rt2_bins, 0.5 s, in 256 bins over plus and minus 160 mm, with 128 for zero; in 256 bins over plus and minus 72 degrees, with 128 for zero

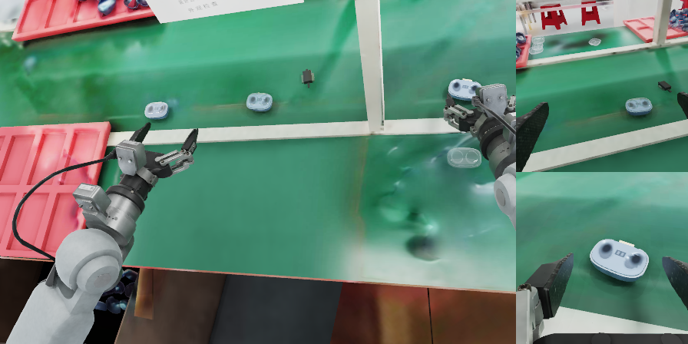R 676 -345 49, 87 15 -47, 17 -99 0, 77. L 536 201 197, 95 -16 -27, -17 -99 1, 100. Camera 145 -196 846, 39 29 -87, 12 -96 -27

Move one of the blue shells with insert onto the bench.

0 139 129 130 128 128 131 60 128 128 128 128 128 128 0
